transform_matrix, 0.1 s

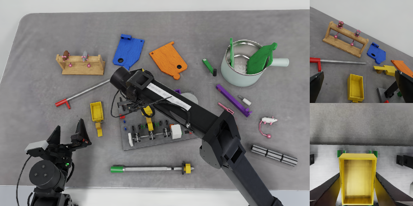R 359 65 65, 28 -3 -96, 19 -98 8, 40. L 245 293 143, 99 0 -17, 8 -89 44, 88. Camera -1 2 866, 41 4 -91, 2 -100 -3
right matrix: 0.941 0.194 0.276 0.359 0.209 -0.978 -0.026 0.065 0.265 0.082 -0.961 0.065; gripper: 0.040
left matrix: 0.153 0.077 0.985 0.245 0.451 -0.893 0.000 0.293 0.880 0.444 -0.171 0.143; gripper: 0.088

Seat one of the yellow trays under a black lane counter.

right matrix: 0.938 0.183 0.295 0.362 0.200 -0.979 -0.029 0.063 0.284 0.087 -0.955 0.067; gripper: 0.000
